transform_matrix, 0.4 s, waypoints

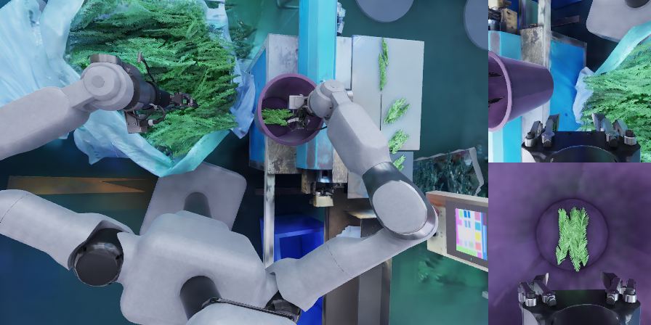R 530 -211 754, 2 -7 -100, 94 34 -1, 79. L 394 163 893, 19 -48 -85, -32 79 -52, 49. Camera 278 97 1717, 1 -18 -98, 33 -93 18
right matrix: -0.340 0.940 0.018 0.530 0.938 0.340 -0.067 -0.211 -0.069 -0.006 -0.998 0.754; gripper: 0.079
left matrix: -0.926 -0.323 0.195 0.394 -0.377 0.789 -0.484 0.163 0.003 -0.522 -0.853 0.893; gripper: 0.049

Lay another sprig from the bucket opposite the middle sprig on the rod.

right matrix: -0.183 0.983 0.004 0.519 0.983 0.183 0.001 -0.175 0.001 0.004 -1.000 0.673; gripper: 0.080
left matrix: -0.925 -0.325 0.196 0.394 -0.379 0.789 -0.484 0.163 0.003 -0.522 -0.853 0.893
